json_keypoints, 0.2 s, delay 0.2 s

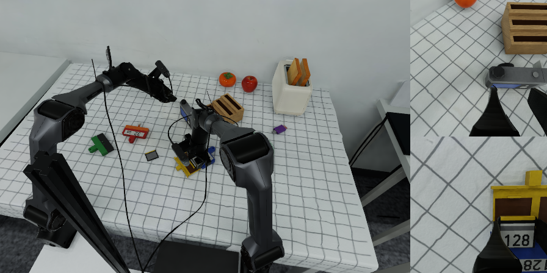R 295 -65 33, -10 12 -99, 73 68 1, 45. L 521 73 139, 41 -54 -73, -78 -63 2, 40. Camera -158 -172 766, 61 9 -78, 16 -99 1
{"right": {"points": [306.3, -79.1, 152.0, 270.9, -86.7, 33.1, 318.5, -42.6, 33.8]}, "left": {"points": [471.6, 137.5, 226.6, 497.9, 53.9, 139.3, 544.8, 91.6, 138.1]}}

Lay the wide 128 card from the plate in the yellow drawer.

{"right": {"points": [304.2, -77.7, 146.1, 284.5, -69.8, 27.6, 299.4, -56.5, 27.7]}, "left": {"points": [471.6, 137.5, 226.5, 498.1, 54.1, 139.2, 544.5, 91.4, 137.9]}}
